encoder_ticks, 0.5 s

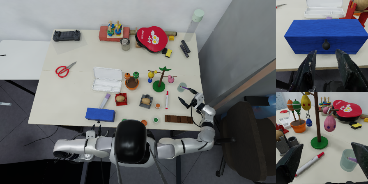R joints -35 -86 65 27 99 -31 61, 324 -279 151, 69 71 -17, 72 -70 -1, 82. L joints 17 92 -85 -21 -2 -69 82, 109 241 69, 94 -4 -33, -4 -100 0, 32. Camera -5 -18 1004, 35 2 -94, 6 -100 0
1648,1069,2785,2358,3169,1696,2747,82,2237,3099,1084,1813,2025,1257,2986,32

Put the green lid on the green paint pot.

1648,1069,2785,2358,3169,1696,2747,83,2241,3096,1067,1780,2024,1307,2970,60
